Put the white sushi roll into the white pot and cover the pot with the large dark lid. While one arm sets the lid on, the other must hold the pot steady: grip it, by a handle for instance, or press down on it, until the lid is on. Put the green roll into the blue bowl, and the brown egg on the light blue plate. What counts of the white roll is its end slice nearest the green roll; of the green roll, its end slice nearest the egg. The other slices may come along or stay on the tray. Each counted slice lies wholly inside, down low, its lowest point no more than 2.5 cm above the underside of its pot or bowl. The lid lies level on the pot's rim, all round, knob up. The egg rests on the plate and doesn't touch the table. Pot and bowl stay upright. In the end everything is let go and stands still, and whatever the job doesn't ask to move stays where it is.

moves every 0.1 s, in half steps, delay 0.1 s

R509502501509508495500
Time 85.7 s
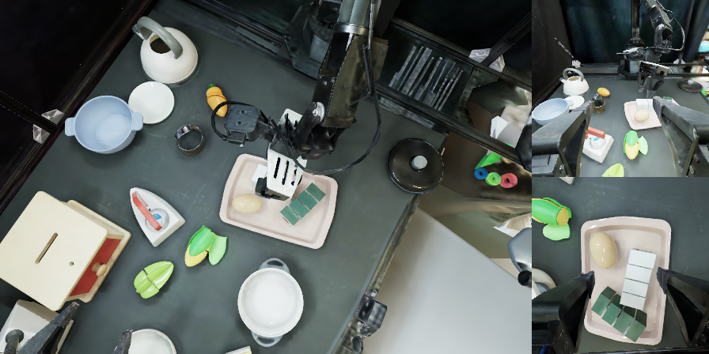C577 R496657285458590485523526594068 L451612232542503591591499458069

R518502502519516487500
R524498495522520485494
R526496490522520483494
R529496491522520483488
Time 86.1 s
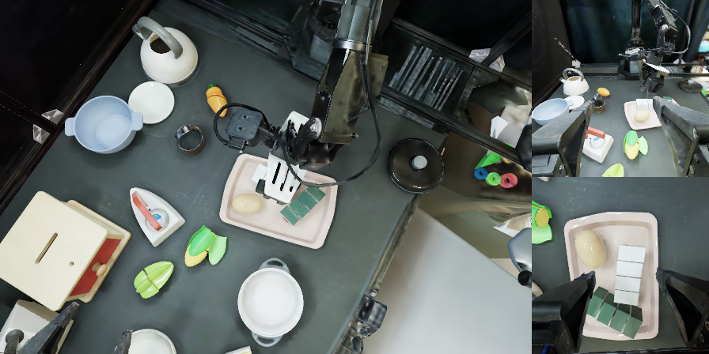C577 R499659287465594503535511593063 L451612232542503591591499458069

R526494490522520483491
R518512491513512489495
R509532490505504496500
R505546490
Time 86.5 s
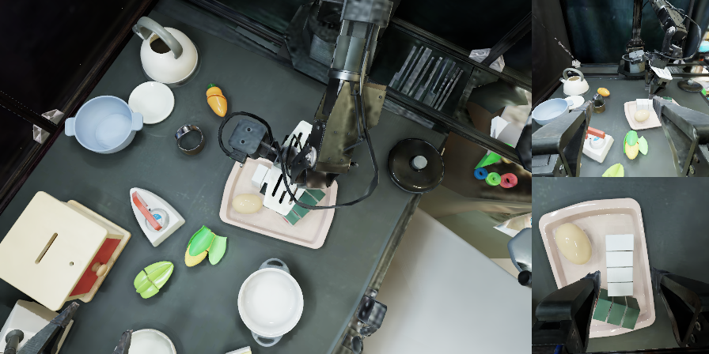C577 R502661287473595515543498590055 L451612232542503591591499458069

R504550492
R502546495
R501538497
R501526497
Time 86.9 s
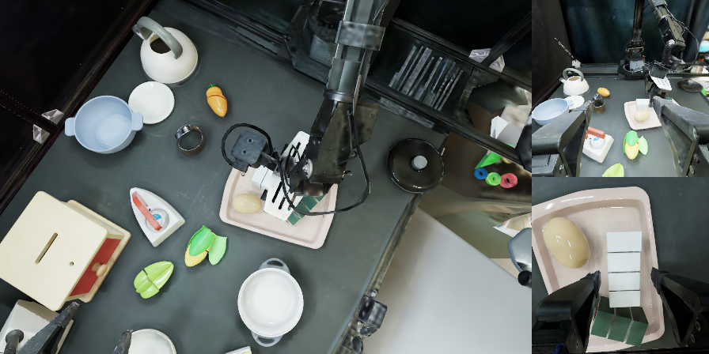C577 R502671286473595515543498590055 L451612232542503591591499458069

R501516497
R501508497498502501494
R502502499498502501494
R502498499498500501488
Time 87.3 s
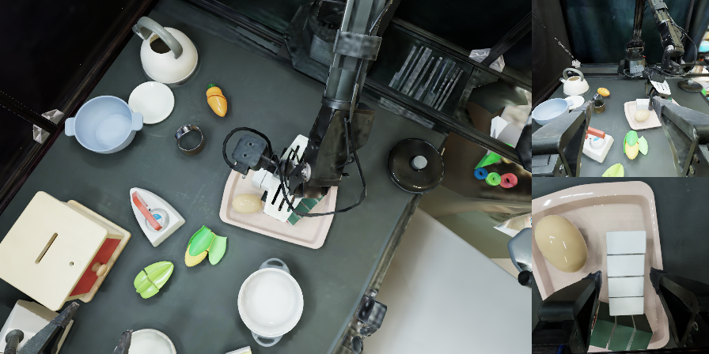C577 R502673286473595515543498590050 L451612232542503591591499458069

R500498500498500501488
R499496498498500501488
R501496497498500501488
R501496497498500501488
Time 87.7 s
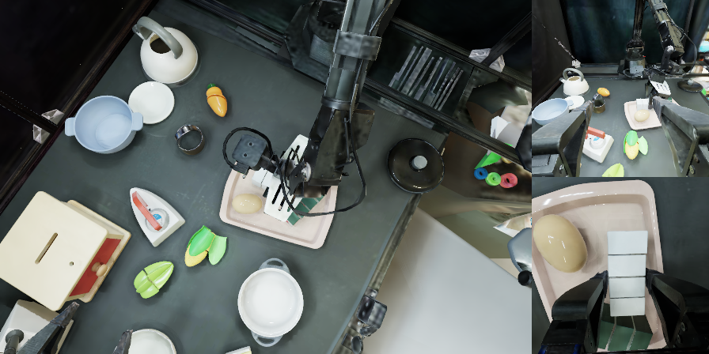C577 R503673286473595515543498590037 L451612232542503591591499458069

R501496497498500501488
R501496497498500501494
R502496499498500501494
R502460499498500501494
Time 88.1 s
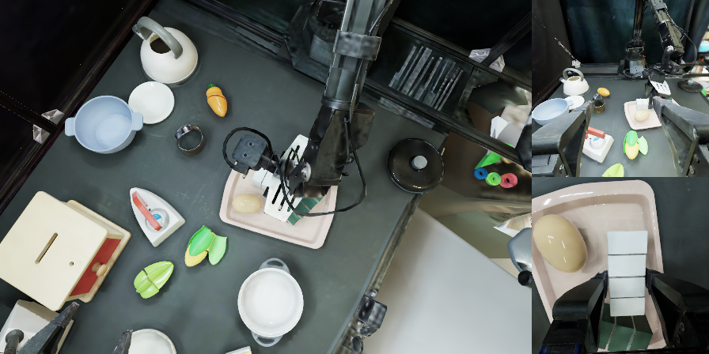C577 R503673286473595515543498590037 L451612232542503591591499458069

R500424500498500501504
R499392492496490501500
R497380482494478502500
R498394460494468500500
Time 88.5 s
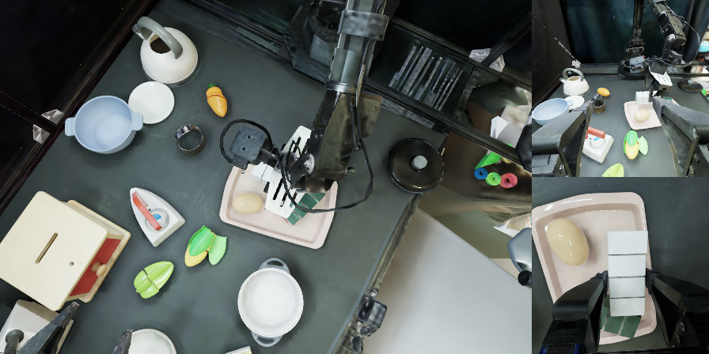C577 R502661287473595515537496593037 L451612232542503591591499458069

R499410441494462500500
R501438423494464502500
R499456413493466503500
R498472422494472502500
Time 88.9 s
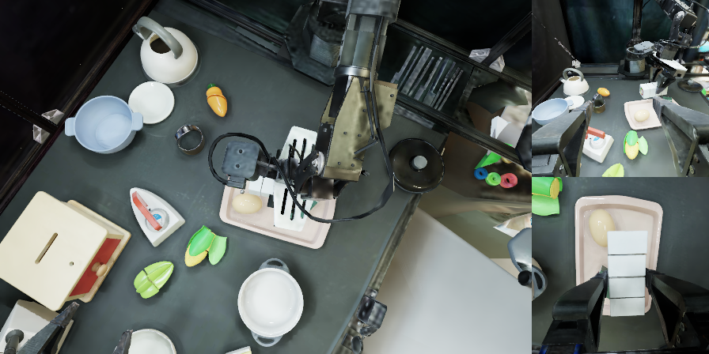C577 R502651278471595509518496598037 L451612232542503591591499458069

R498478420494474500500
R498480413494472502500
R500480415494472502500
R502480414494472500500
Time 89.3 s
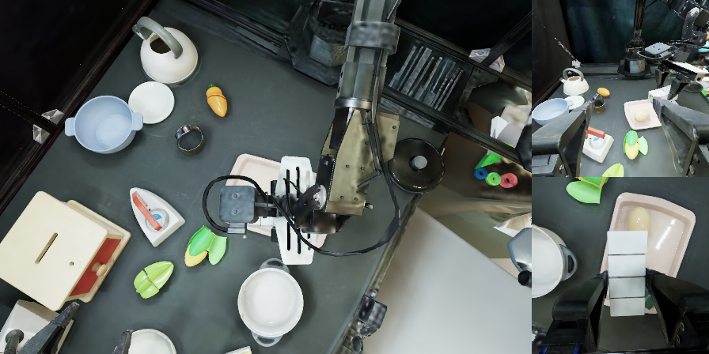C577 R501650263470595503498496600037 L451612232542503591591499458069

R501478410494470500500
R500476415494474500500
R499476413494474500500
R501474410494472500500
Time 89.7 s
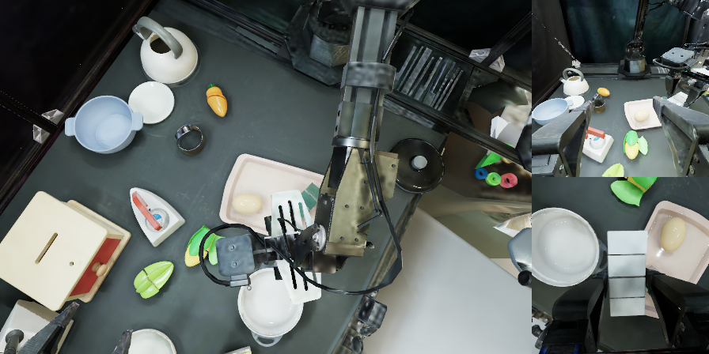C577 R501649250471596498480496598037 L451612232542503591591499458069

R502474414494472500500
R503478422492474501500
R503482433492478501500
R504480443492480501500
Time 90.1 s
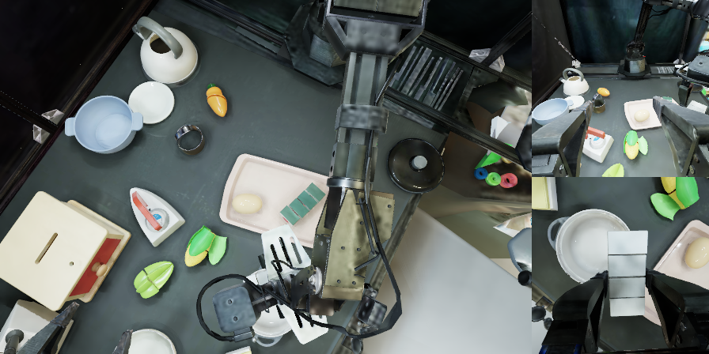C577 R501650238473596494464496593037 L451612232542503591591499458069

R503478452492484501500
R502478461492488501500
R503482473492492501500
R504484482492496501500
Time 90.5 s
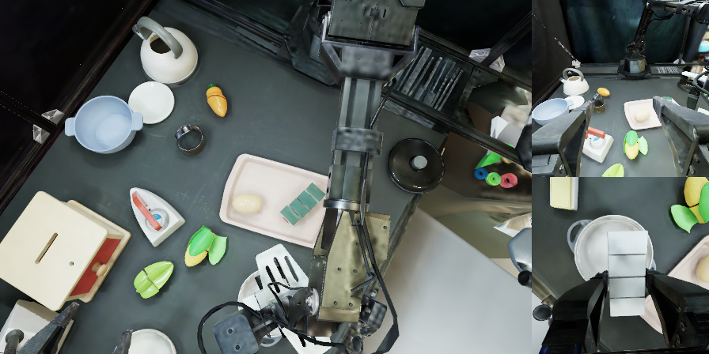C577 R501652233473596492457496590037 L451612232542503591591499458069

R503486486492498501500
R504488488492500501500
R505490490494500500500
R504494492
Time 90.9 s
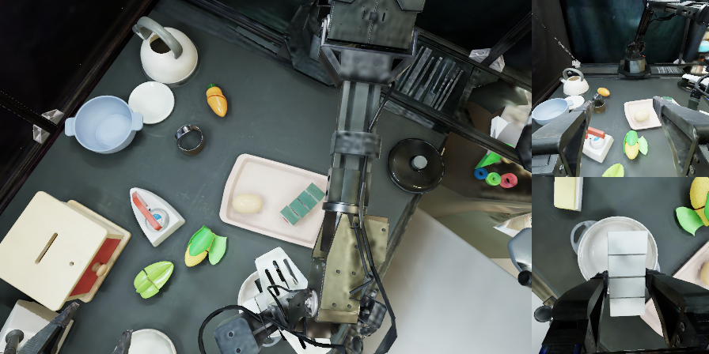C577 R501652232473596490456497590037 L451612232542503591591499458069

R504492492
R504490492494500500500
R504486492494500500500
R504484494494500500500
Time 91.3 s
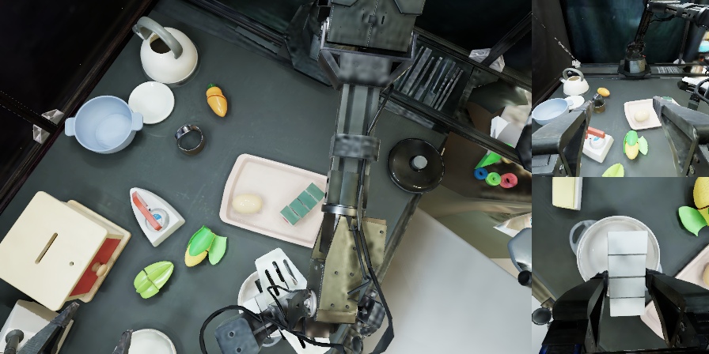C577 R501654231474596490456497590037 L451612232542503591591499458069

R504482494494500500500
R504480494494500500500
R502478493494500502500
R504476492494500502500
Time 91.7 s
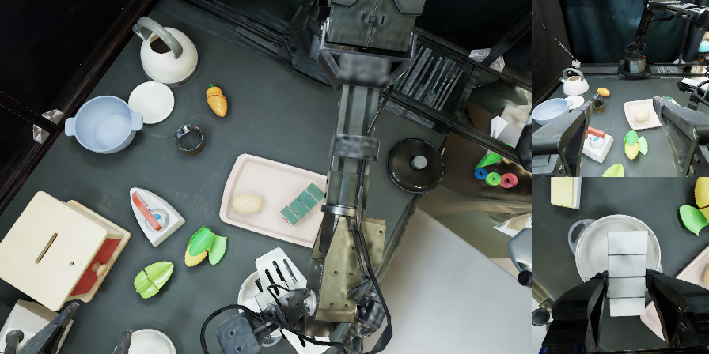C577 R501655232474596491456497590037 L451612232542503591591499458069

R504476492492502501500
R504476492492500501500
R503476490492500501500
R503474490494500500500
R504474492494500502500
R502472493494502502500
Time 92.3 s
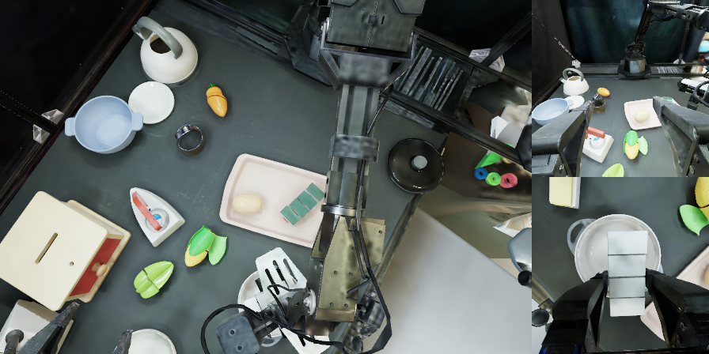C577 R501656232474596491456497590037 L451612232542503591591499458069

R502472489492500501500
R502472489492500501500
R502472489492500501500
R502482482492500501500
R499490475492500501500
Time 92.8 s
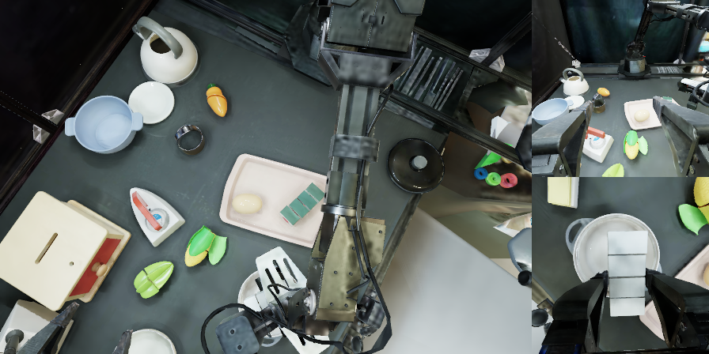C577 R501656232474596491456496590037 L451612232542503591591499458069

R499508475492500501500
R500518477490500502500
R499524481490502502500
R500532489493502503500
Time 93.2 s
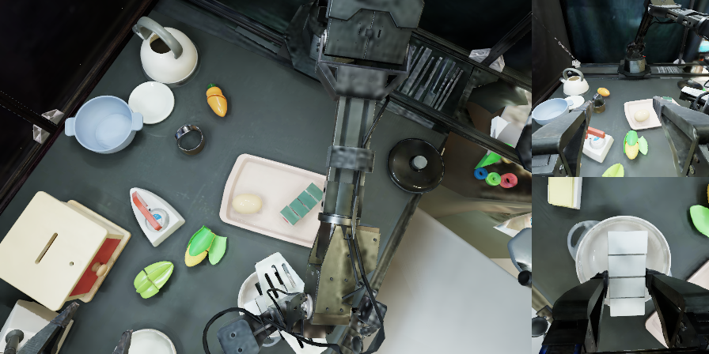C577 R501662230474596490456497590037 L451612232542503591591499458069

R501526491
R503520490
R503508490
R505500490
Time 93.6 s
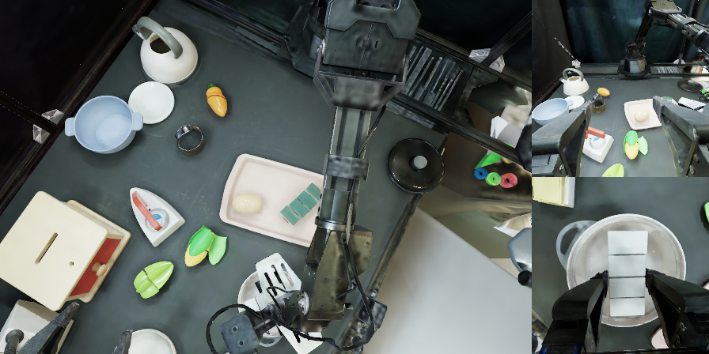C577 R500670230473596490456497590037 L451612232542503591591499458069

R504490492494500500514
R505484492494500500513
R503482490496500500509
R503478490
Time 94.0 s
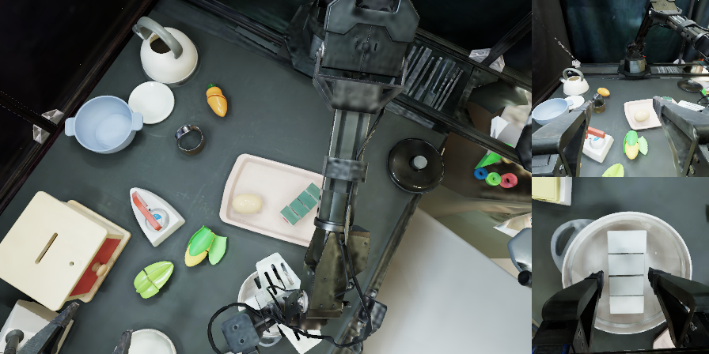C577 R500671230473596490456497590048 L451612232542503591591499458069

R503478490
R501474487492500501500
R501436487494498500500
R501398487494496500500
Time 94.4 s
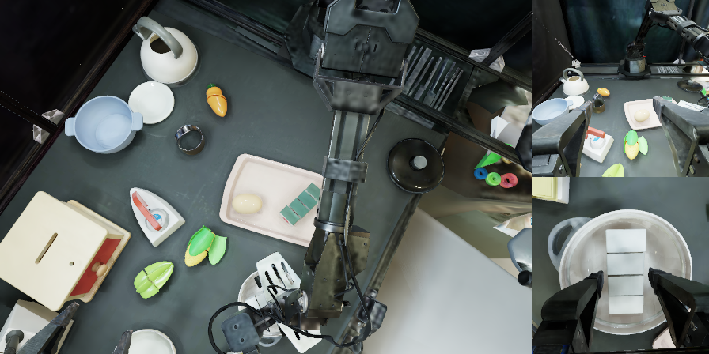C577 R501671230474596491456496590049 L451612232542503591591499458069

R508372510494490496500
R516356532493484494500
R520388554493484494500
R521432569495488493500
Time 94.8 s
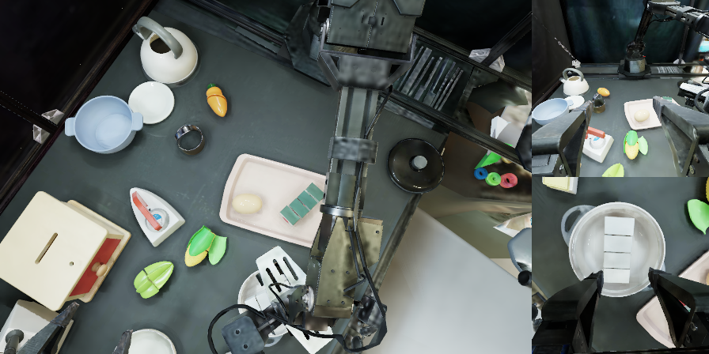C577 R503658235478597492449495586049 L451612232542503591591499458069

R521460573495490493500
R511466547492494496500
R509470546493494498500
R515476558495492498500
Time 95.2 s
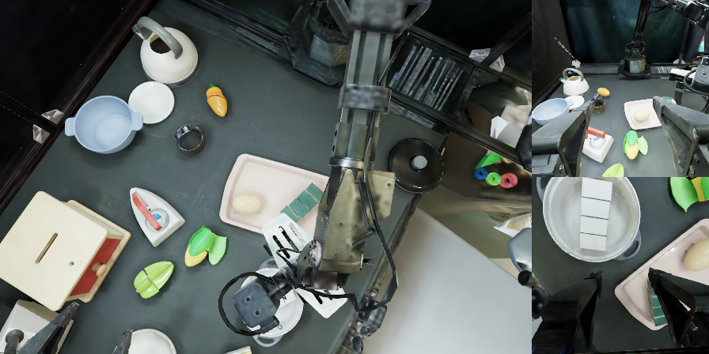C577 R507654246482598492443496582049 L451612232542503591591499458069

R520476570494492496500
R510476545494496496500
R513478546494494496500
R515482558497492497500
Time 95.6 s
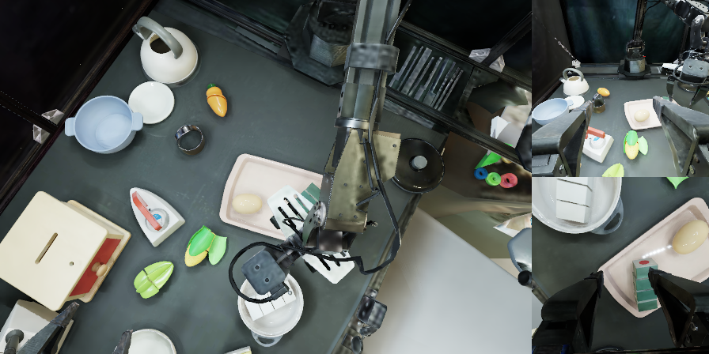C577 R511655258485599493438496578049 L451612232542503591591499458069

R517482562495492498500
R513484546495494498500
R509496531495494498505
R508506521495496498505
